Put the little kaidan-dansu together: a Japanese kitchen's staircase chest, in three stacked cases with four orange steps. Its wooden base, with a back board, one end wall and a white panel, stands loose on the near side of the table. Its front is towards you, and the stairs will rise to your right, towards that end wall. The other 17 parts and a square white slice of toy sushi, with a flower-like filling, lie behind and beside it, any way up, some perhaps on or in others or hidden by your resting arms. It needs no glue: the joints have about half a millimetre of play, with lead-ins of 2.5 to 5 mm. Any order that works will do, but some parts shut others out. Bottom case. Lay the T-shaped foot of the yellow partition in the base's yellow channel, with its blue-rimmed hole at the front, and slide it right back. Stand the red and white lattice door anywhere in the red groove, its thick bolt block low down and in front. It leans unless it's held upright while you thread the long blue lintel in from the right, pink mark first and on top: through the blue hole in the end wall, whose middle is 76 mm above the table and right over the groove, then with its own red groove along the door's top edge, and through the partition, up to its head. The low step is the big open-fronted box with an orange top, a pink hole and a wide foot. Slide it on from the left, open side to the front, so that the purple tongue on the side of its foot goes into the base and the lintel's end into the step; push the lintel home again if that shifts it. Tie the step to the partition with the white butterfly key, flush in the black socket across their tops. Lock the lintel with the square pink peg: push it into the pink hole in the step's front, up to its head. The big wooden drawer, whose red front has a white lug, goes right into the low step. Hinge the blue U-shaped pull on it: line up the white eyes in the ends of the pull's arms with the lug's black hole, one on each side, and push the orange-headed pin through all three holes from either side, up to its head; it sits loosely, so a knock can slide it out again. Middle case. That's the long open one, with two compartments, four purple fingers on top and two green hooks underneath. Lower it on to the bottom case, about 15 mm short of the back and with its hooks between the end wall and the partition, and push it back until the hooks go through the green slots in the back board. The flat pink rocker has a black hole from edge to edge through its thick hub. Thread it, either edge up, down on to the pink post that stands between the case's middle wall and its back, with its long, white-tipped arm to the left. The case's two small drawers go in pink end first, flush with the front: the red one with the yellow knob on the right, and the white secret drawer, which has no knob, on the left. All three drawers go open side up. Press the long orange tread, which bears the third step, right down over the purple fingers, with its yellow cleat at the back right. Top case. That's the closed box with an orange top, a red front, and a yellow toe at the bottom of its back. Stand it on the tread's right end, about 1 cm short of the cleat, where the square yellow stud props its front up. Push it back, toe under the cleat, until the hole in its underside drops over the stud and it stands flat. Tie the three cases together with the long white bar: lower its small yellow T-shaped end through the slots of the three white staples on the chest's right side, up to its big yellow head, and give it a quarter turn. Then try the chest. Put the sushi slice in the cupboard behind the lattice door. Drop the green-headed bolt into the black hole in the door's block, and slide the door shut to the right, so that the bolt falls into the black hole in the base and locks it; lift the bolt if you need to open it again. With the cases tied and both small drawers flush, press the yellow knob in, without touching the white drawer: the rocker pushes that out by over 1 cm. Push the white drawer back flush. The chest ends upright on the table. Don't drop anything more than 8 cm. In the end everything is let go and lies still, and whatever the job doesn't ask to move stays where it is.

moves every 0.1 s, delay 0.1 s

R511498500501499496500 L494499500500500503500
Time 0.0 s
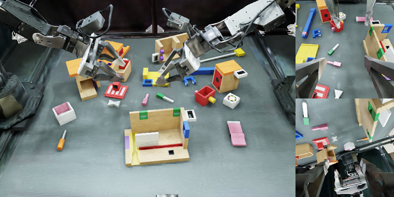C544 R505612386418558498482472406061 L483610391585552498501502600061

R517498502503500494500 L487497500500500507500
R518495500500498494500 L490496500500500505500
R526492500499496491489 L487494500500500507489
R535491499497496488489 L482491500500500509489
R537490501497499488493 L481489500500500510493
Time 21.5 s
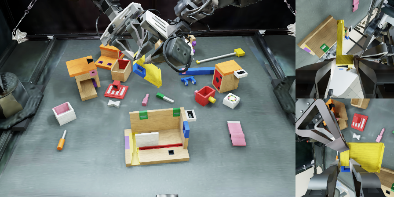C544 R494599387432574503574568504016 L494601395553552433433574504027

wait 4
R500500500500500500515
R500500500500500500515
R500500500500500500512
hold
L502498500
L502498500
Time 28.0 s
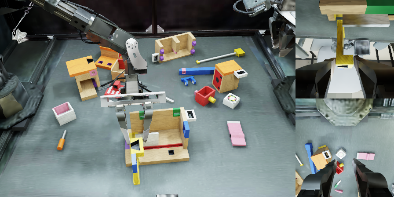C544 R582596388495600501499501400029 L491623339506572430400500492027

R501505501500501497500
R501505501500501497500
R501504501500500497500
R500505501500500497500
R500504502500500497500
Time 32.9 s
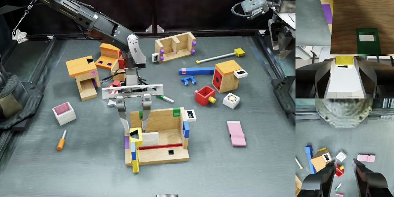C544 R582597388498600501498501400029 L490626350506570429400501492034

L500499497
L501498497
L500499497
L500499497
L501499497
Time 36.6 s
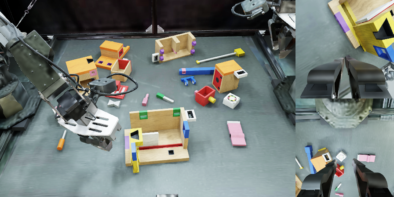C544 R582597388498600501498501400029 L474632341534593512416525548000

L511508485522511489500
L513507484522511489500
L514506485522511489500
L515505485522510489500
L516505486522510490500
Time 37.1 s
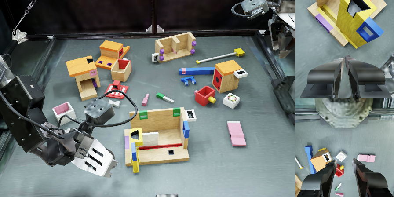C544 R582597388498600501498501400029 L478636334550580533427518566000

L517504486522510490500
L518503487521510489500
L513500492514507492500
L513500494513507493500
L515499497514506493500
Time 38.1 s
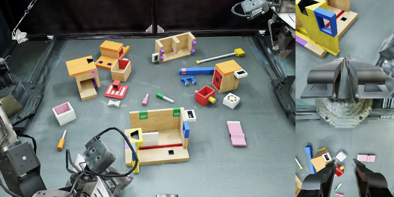C544 R582597388498600501498501400029 L487640327569552550442501581000

L507501511503501499500
L506501512503501499500
L506500511
L504499509
L503499507
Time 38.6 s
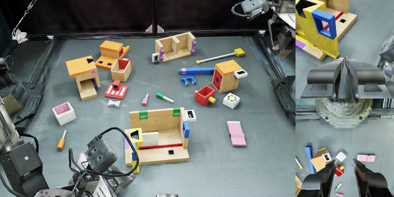C544 R582597388498600501498501400029 L489641328571551549443501582000

L503498507
L503498507
L503498506
L502498504
L501498502
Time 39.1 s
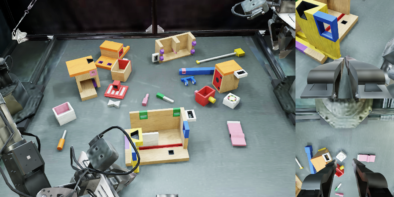C544 R582597388498600501498501400029 L489641330571550550443499582000

L500498499
L500498499
L500498499
L500498499
L500498499
L500498499
L500498499
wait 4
L502501501
L503502503
L504503504
L505504507
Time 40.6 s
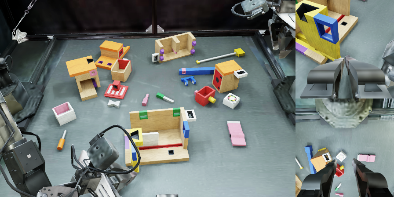C544 R582597388498600501498501400029 L490641330571550550443499582000

L503501508
L502499509
L501497508499499500500
L501498509
L501500511
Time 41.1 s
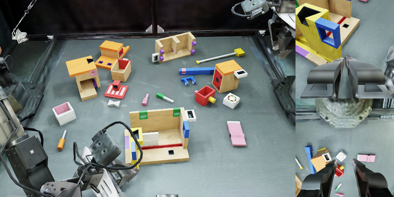C544 R582597388498600501498501400029 L491640333571550549443499582000

L501500510
L500501510
L500502510
L500503509
L500502510
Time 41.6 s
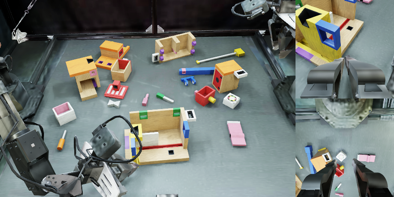C544 R582597388498600501498501400029 L490640336571550549443500582000

L500502511
L500501510
L500502510
L500503511
L500503510
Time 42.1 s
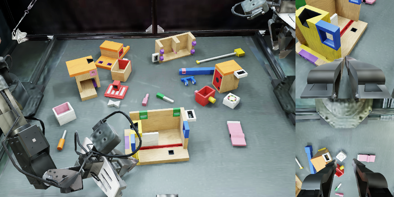C544 R582597388498600501498501400029 L490640339571550549443500582000

L500502510
L500502511
L500502510
L500503510
L500503511
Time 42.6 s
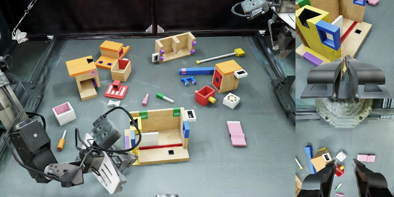C544 R582597388498600501498501400029 L490640341571550549443500582000

L499503510
L499505510
L499507509
L499507509501499501500
L499506507
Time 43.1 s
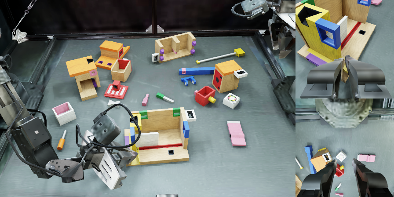C544 R582597388498600501498501400029 L490640344572550549443500582000

L499505505
L499505504
L499505504
L500505504
L500504504
L499504503
L499504503
L500504503
L500503503
L500502503
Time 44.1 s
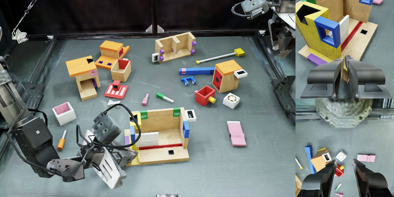C544 R582597388498600501498501400029 L490641345571550549443500582000

L499501502
L499501502
L500501502
L500501502
L500499497500500500500
L500497493500501499500
L495492484
L488488475
L475487475502496498500
L464487476503493497500
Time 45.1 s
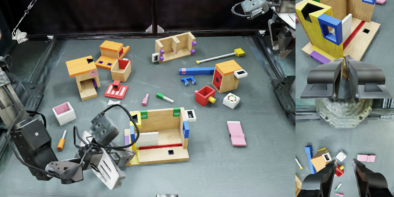C544 R582597388498600501498501400029 L487640344569549553440498580000

L465489479503493497500
L473491497502493497540
L480492514501491497540
L483492527502490496530
L488491521501493497509
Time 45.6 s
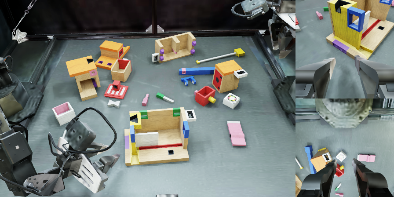C544 R582597388498600501498501400029 L475638346561544566428495570034

L491491523501494497500
L491492528501493496500
L491493533502491496500
L493493525501493497500
L495494526501493497500
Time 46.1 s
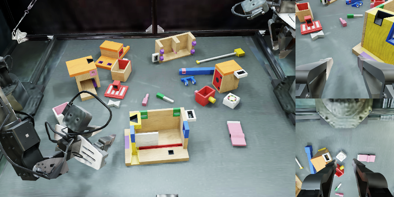C544 R582597388498600501498501400029 L471637360553539575420495559039

L496494528502493496500
L496495534502491496500
L498495526501494497500
L499495526502494497500
L499496529502493496500
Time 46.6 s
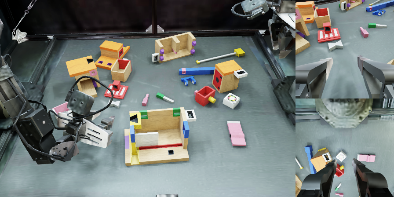C544 R582597388498600501498501400029 L468637377541534585411495545039

L500496534503492496500
L501497527502494497500
L502498524502495497500
L503499523502495497500
L504500523502495498500
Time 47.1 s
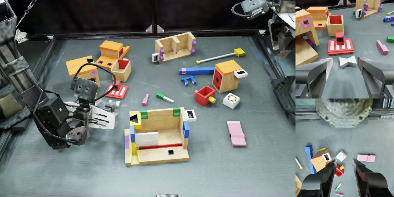C544 R582597388498600501498501400029 L467636391531529591406498533039

L503501520502496499500
L503501514502498499500
L503500507
L504501504501501499500
L504501503
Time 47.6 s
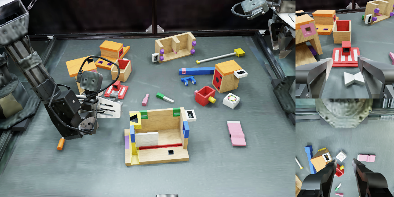C544 R582597388498600501498501400029 L468637400524527593403498525039

L504502503
L504502503
L504502503500501499500
L505502503
L504502500
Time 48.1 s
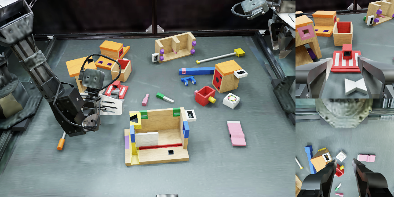C544 R582597388498600501498501400029 L468637404523526594403498524039

L504501497
L503501495
L503500495
L503500495
L503500495
L502500495
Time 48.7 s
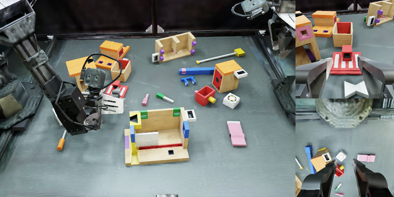C544 R582597388498600501498501400029 L469638405523526594403499524039

L502500496
L501500496
L501500497
L501500498
hold
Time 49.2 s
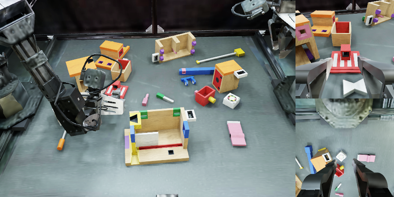C544 R582597388498600501498501400029 L469638404524526594403499525039

hold
L501501502
L502502505
L502502506
L501502509
L501503511
L500503511
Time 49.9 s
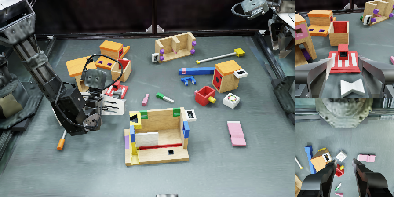C544 R582597388498600501498501400029 L470638404526526593404499527039

L500503511
L500503512
L499502512
L499502512
L499503512
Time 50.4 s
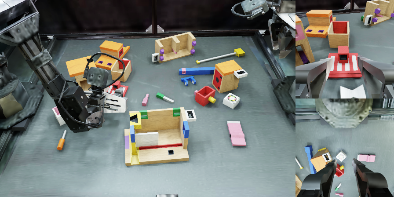C544 R582597388498600501498501400029 L471639407526526593404499527039

L499502511
L500503512
L500502512
L499502512
L498502509
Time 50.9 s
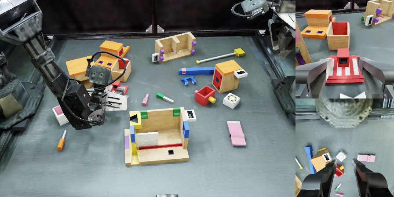C544 R582597388498600501498501400029 L472640410526526593404499527039

L498501506
L498501505
L498501505
L498501505
L498501505
L498500504
L499500502
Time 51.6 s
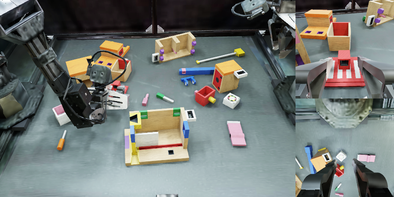C544 R582597388498600501498501400029 L472640412525526593403499526039

hold
hold
L500500500500500500460
L500500500500500500460
L500500500500500500475
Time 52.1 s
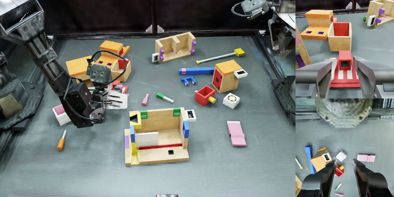C544 R582597388498600501498501400029 L471640412524526593403499526026

L500500500500500500482
L499500500500500501481
L500500500500500500482
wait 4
L500498498
L501496496500501500490
L501485494500502501490
L501474493500503502490
L502470485500509506490
L503473476500514511490
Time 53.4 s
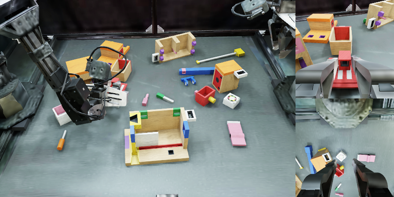C544 R582597388498600501498501400029 L471636412525527593404496527019

L503480471501517514490
L502484472501517515490
L502485470501517515490
L503485468501517515490
L504485466501517514490
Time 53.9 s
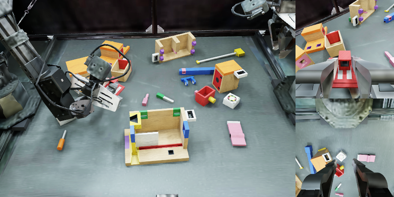C544 R582597388498600501498501400029 L471629402538532587416473547019

L504485465501517514490
L504485464500518514490
L505485463499518514490
L505485462499517514490
L507485461499517513490
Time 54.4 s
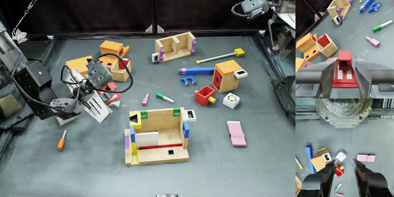C544 R582597388498600501498501400029 L471625391548541578438454563019

L507485461499517513490
L507485460499518513490
L508485460498518513490
L508485459498518514490
L508485459498517514490
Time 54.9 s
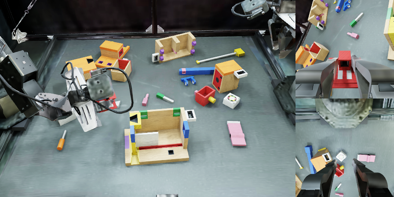C544 R582597388498600501498501400029 L473620376554554565472439574019

L509485459498517513490
L509485459497517513490
L509485458497517513490
L509485458498517513490
L509485458498517513490
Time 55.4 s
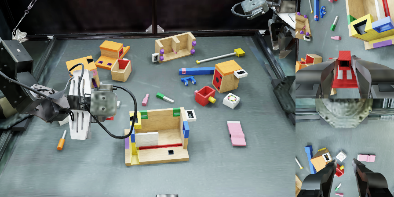C544 R582597388498600501498501400029 L475617363552567553507435576019

L510487458498517513490
L510489459498517514490
L511490459498517514490
L512490460498516514490
L513491460498516514490
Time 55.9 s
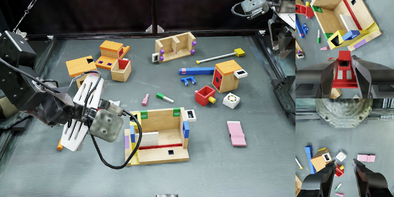C544 R582597388498600501498501400029 L478614349545579541542441569019

L515492462498516513490
L518494464498516513490
L520495467498515514490
L523499471498515514490
L526502475498515514490
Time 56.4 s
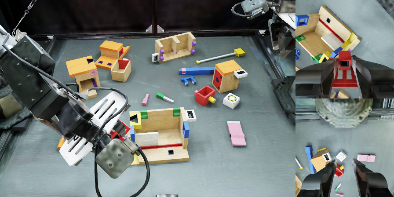C544 R582597388498600501498501400029 L484615335532589532571455553019

L528506484498515513490
L528509492498515513490
L527511500498515513490
L525511506498515513490
L522511511499514513490
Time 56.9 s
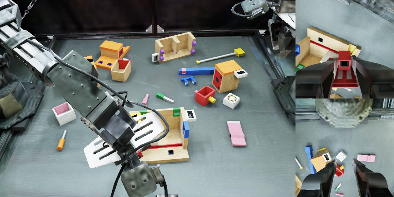C544 R582597388498600501498501400029 L492622332517594528590473535019

L520510512499514513490
L515503507498509507490
L512502506497508506490
L510501504497509506490
L510502505498509506490
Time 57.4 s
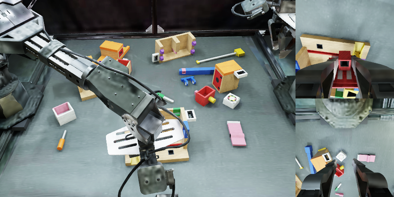C544 R582597388498600501498501400029 L498629339502596528598493518019

L510499504498507503490
L508498502498504500490
L507498501498502499490
L507498503
L506500504498501499490
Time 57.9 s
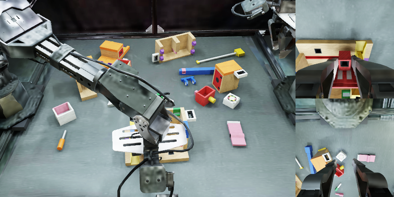C544 R582597388498600501498501400029 L499633341496596527600502508019

L506500506
L506500507
L506498507
L507496507
L507495507
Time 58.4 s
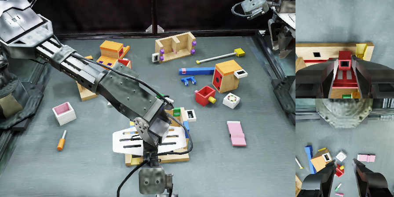C544 R582597388498600501498501400029 L499635341496597526600502507019

L507493507
L507493507
L507494507
L506494506
L506494506
L505494505
L504494502
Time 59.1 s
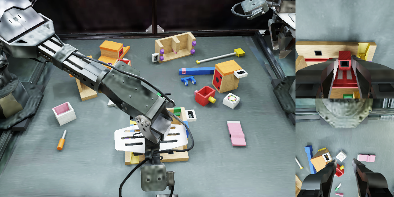C544 R582597388498600501498501400029 L500635344496596526600502508019

L499495492
L497495488499503499490
L497496489500503499490
L498496490
L499497494
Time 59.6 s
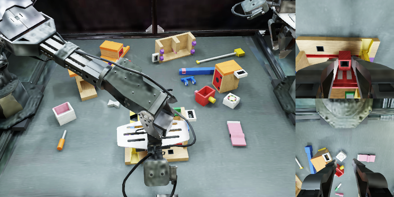C544 R582597388498600501498501400029 L500635344496596526600502508019

L501497498
L502499500
hold
hold
hold
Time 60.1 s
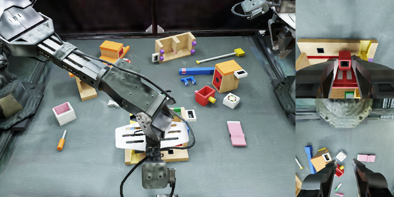C544 R582597388498600501498501400029 L500634343497596526600501507019

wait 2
L501498501
L501495501499500499490
L501494500
L500497504500501499490
L499501507501502500490
